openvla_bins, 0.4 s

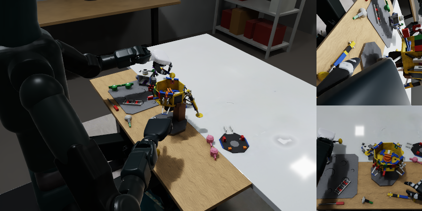R -11 79 1002, -7 -6 100, 32 -95 -4, 34, tips -29 54 215, -22 103 208, -28 67 143, -46 80 131, -69 90 130. L 50 -176 1399, 38 57 73, 72 -68 16, 12, tips 9 78 217, 2 112 213, 16 74 153, 34 84 140, 58 94 142. Camera 747, -1 -81 -58

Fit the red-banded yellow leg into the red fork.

96 109 138 144 110 146 110 128 128 128 128 128 128 128 128 128 128 128 128 128 128 128 127 122 109 105 138 114 0 128 128 128 128 128 128 128 128 128 128 128 128 128 128 128
